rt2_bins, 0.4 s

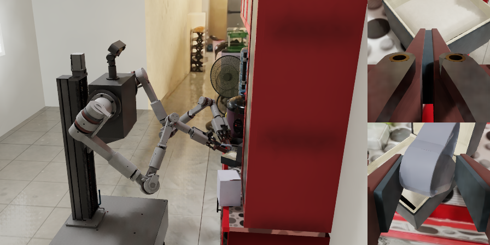R 632 -49 89, 85 15 -50, 17 -99 -1, 37. L 663 42 55, 36 -75 -56, -90 -43 0, 0. Base. Head 0 35. Camera 659 -1848 884, -12 93 -34, 99 13 0

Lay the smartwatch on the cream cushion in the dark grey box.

0 130 141 127 129 128 149 183 128 128 128 128 128 128 255 128 128 128 128 128
